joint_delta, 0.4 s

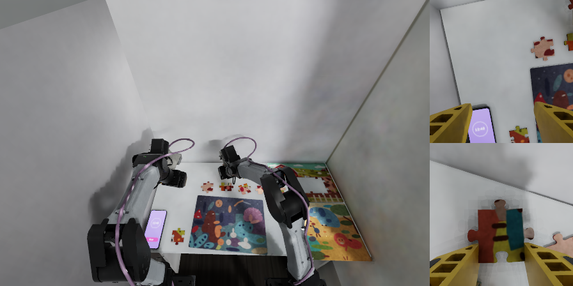R joints 27 125 88 -19 5 5, 480 0 33, 53 18 -83, 34 -94 2, 44. L joints 2 85 73 -57 5 11, 337 228 168, 38 -7 -92, -17 -99 0, 65. Camera -97 28 821, 71 4 -71, 3 -100 -3

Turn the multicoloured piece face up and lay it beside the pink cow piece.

R502516490509505505493 L497511505496497499501
